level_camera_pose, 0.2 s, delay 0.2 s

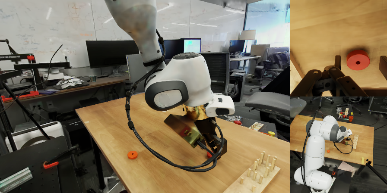R 207 340 411, 30 95 11, -37 1 93, 55. Camera 367, -1 30 95, 100 5 0
R552585353530595511463501593055

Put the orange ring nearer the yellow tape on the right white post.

R554587354530595512462501592056
